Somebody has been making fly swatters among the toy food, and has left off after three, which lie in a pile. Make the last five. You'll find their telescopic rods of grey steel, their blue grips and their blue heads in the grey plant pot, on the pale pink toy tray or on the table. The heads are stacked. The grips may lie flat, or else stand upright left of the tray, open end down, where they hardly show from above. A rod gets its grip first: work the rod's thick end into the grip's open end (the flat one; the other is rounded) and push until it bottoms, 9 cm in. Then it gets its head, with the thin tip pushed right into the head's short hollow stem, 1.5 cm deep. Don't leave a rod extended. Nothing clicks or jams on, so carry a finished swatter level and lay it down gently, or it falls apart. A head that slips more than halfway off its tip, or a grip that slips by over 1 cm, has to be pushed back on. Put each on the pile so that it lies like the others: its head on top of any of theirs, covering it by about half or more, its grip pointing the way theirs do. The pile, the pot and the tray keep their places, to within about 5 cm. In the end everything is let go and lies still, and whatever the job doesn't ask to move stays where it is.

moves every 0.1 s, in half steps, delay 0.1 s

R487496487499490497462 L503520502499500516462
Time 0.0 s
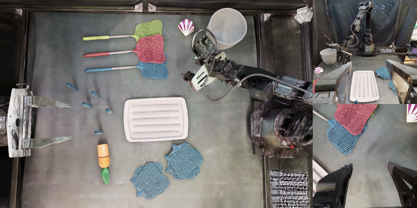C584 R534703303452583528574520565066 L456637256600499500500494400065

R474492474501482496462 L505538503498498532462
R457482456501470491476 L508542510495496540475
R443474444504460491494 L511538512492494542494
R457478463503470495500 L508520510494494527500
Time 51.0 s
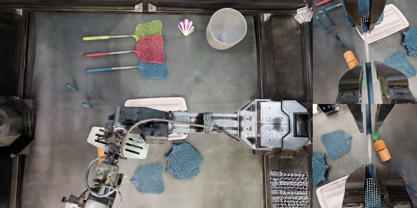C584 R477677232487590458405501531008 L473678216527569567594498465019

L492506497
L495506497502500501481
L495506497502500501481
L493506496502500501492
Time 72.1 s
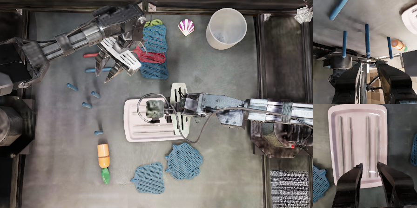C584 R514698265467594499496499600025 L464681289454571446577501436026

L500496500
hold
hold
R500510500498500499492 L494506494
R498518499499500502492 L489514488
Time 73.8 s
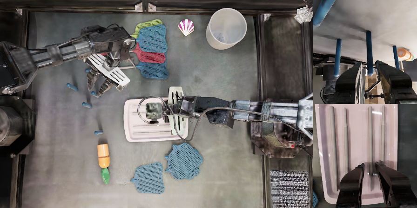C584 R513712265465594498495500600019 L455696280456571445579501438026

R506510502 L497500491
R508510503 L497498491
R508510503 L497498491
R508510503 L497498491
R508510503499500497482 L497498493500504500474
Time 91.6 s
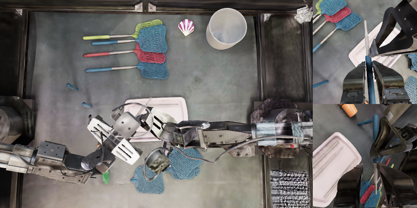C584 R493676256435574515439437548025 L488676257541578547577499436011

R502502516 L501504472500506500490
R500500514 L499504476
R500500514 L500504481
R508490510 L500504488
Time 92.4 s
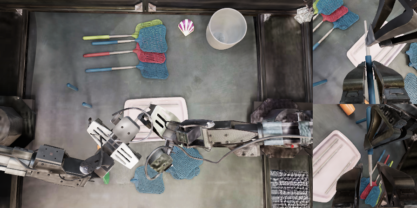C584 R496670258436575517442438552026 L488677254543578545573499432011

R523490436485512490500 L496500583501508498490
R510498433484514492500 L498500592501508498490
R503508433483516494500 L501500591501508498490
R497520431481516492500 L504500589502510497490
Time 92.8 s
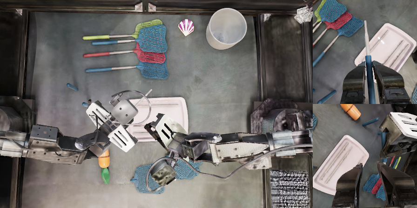C584 R500670248441579516446447565026 L487677268546578543568500427011

R494526432482516491500 L504502589501510498490
R490532427479518491500 L505502577501508498490
R489538421478520493500 L505500565499506497490
R489530436482514495500 L503498543
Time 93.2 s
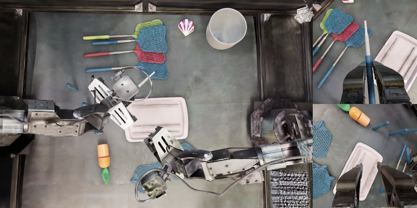C584 R499675237447584513454459579026 L489678281549577541563501422011

R489532436481514497500 L500498522
R489538433478520497500 L499500509
R490528441482516498500 L498500503
R489532436481514500500 L498498506
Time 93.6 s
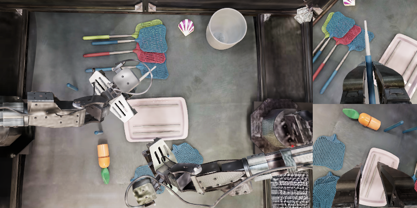C584 R497682228451587509463470588026 L489678283550577540563500422011

R487540432478520500500 L498498506
R488530445482514502500 L498498506
R489534440482514502500 L497498505
R486536441481518504500 L498498506
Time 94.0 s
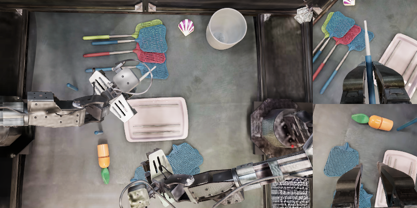C584 R495688220452587505476482595026 L489678284550577540563500422011

R490534446483514504500
R492530454487510506500
R492528461487510506500
R493526467490508505500
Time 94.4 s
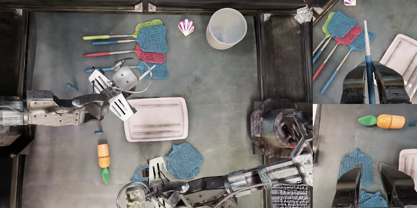C584 R493694213450587501488492599026 L489678284550577540563500422011

R498524470491506503500
R500520474493504503500
R503514481
R504514483499498502500
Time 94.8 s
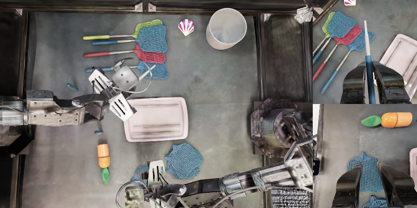C584 R492698210449586499495497600026 L489678284550577540563500422011

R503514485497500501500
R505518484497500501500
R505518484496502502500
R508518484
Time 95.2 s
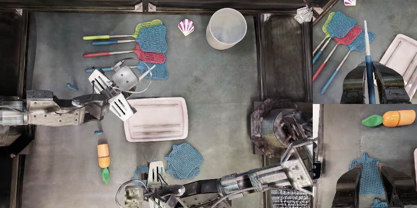C584 R491700209447585499498501600026 L489678284550577540563500422011

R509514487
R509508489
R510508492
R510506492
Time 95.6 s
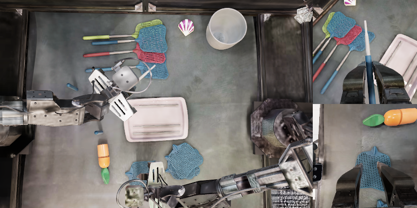C584 R491701208447585498499501600026 L489678284550577540563500422011

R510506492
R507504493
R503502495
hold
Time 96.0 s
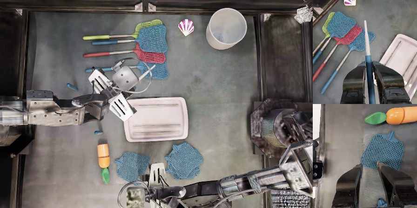C584 R492701207447585498497501600026 L489678284550577540563500422011

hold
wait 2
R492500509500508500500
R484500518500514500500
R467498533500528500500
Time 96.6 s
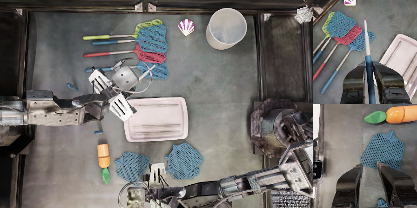C584 R493702208448585500500500600026 L489678284550577540563500422011

R451492542499534502500
R455492540501528503500
R458490539501526503500
R463490535501524503500
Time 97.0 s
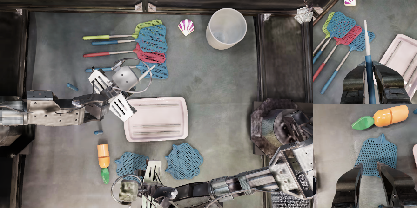C584 R487703212449586508516500599026 L489678284550577540563500422011

R467490533501524503500
R469490530501520503500
R473490528499518502500
R476488522498514503500
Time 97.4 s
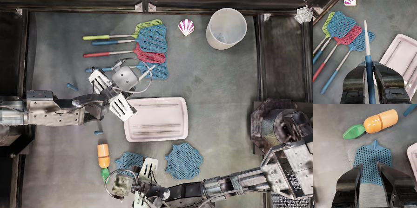C584 R484703216450586514526499597026 L489678284550577540563500422011

R477488521498512503500
R479488522501512503500
R478488524501514503500
R476488522498514503500
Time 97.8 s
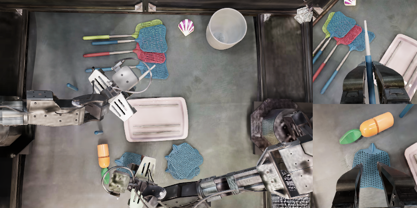C584 R482703217451586517531499595026 L489678284550577540563500422011

R479486522498512503500
R485488516498508503500
R487488513499506502500
R488488511
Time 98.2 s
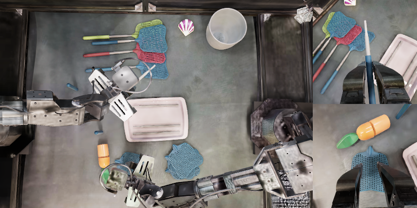C584 R481703219452586518534499594026 L489678284550577540563500422011

R488488511
R490488512
R491490511
R494492506
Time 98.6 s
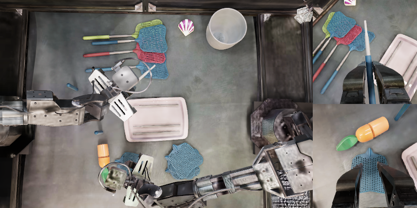C584 R480702220451585519535500594026 L489678284550577540563500422011

R497494501
R498496499
R498496499
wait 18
R492504502
R484510506
R468522513
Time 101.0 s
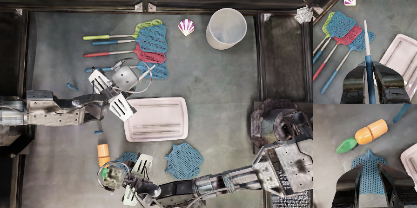C584 R478702220451585519536500593026 L489678284550577540563500422011

R456536519502500501500
R462544518
R468544513
R482536505
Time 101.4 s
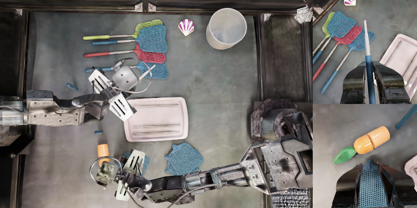C584 R472708223451585519536500593026 L489678284550577540563500422011

R491532503
R494526501
R497520501
R497514501
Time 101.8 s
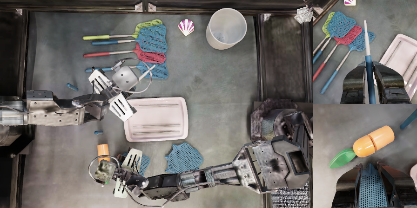C584 R471711223451585519535500594026 L489678284550577540563500422011

R499508502
R499508502
R499508502
R499508502
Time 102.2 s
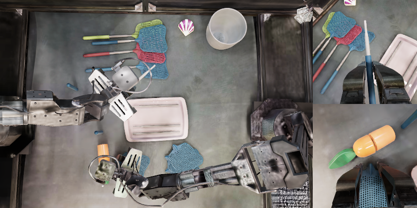C584 R471712223450585519535500594026 L489678284550577540563500422011

R499504502
R499502502500498500474
R500502500500500500474
R501502503500500500487
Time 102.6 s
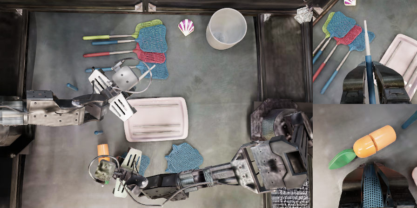C584 R471712223450585519535500594008 L489678284550577540563500422011

R502504501500500500493
R502504501500500500493
R503504502500500500493
R503496499 L487494498500506500490
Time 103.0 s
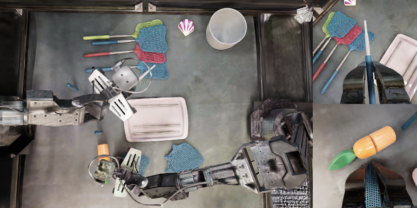C584 R470712223450584519535500594008 L489678284550577540563500422011

R504492501 L474484500500510500490
R505466503501498498493 L454474501501516498490
R507442507501496498493 L442468505499520497490
R514422523499492502494 L452470507499518497490
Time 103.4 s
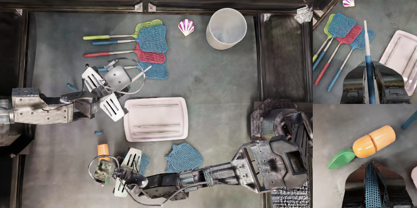C584 R471711224452585519534498594008 L482673284554576536554501416011

R517410537498486503494 L466476511499512497490
R519422544498486503494 L477486509498510499490
R524434551497484505494 L490492508497508498490
R531442556497482505494 L499498509
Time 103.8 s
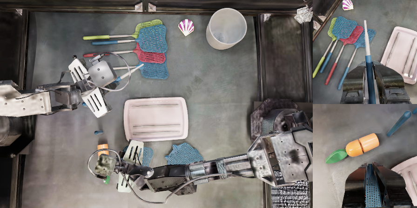C584 R475700231450585514524498597008 L477669286558575532547501412011

R535444561497480505494 L505500508497504501490
R522456543497488505494 L502500504
R524460544497488505494 L505500503
R532462547497482505494 L506498502
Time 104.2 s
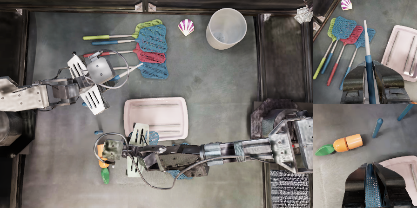C584 R480694241448585509514498599008 L477669287558576530545501411011

R533458555497482508494 L506498502
R533458567496484509494 L506498502
R534460565496484509494 L508496503
R530466553495486508494 L506498502
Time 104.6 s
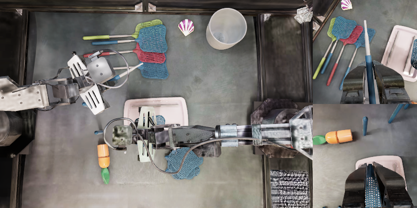C584 R485688252445584502500498600008 L477669287558576530546500411011

R530468553493488510494 L504500501
R533468555494484513494
R525472542495490511494
R524472547494492513494
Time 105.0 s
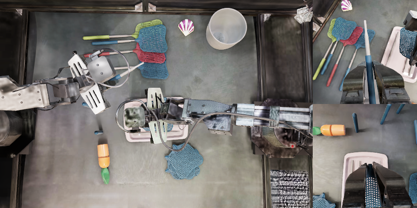C584 R491684263441581495490499599008 L478669287558576530546500411011

R528472549494486513494
R521478537493492510494
R524478544491492511494
R530476546493484515494
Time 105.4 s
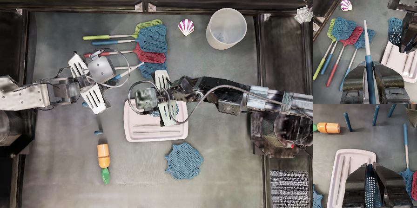C584 R494681270437577489480499598008 L478669287558576530546500411011

R525478542491490513494
R527476551490492515494
R528474549489484517494
R528474552489484517494
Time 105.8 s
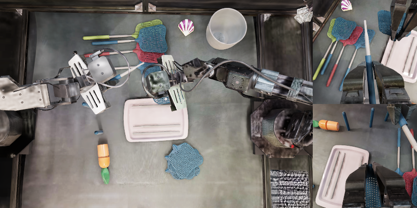C584 R499677280432571480470498595008 L478669287558576530546500411011

R530472560487486520494
R526470560486482522494
R521470559486482522494
R513474554487484520494
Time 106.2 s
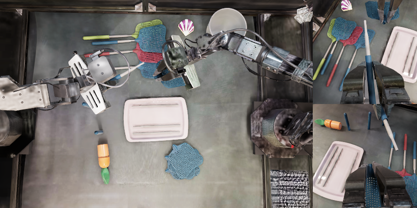C584 R506673292428562469461500592008 L478669287558576530546500411011

R505476544488486518494
R500478533489488517494
R499480528491490513494
R497484519492492512494
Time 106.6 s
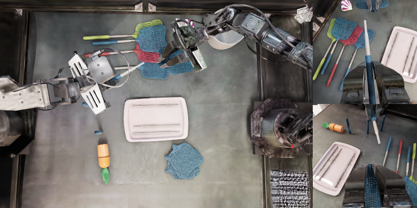C584 R507670299426554461454501589008 L478669287558576530546500411011

R488486511493494510494
R482486505495494508494
R477486502496494507494
R481486500496496507494
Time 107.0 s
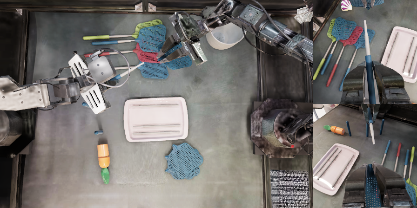C584 R506669301425551457451501587008 L478669287558576530546500411011

R480488494497498505494
R479490489
R483492489
R484492487
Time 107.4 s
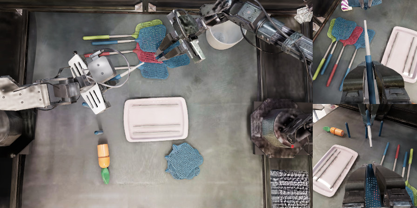C584 R505669301425551458451500587008 L478669287558576530546500411011

R486492489
R488492490
R488492490
R488492490
R490496489
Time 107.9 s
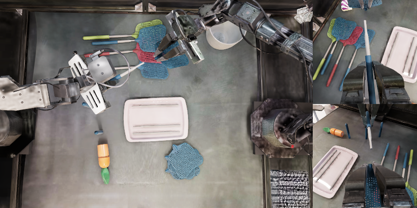C584 R504668301425550457451501587008 L478669287558576530546500411011

R493496496
hold
hold
hold
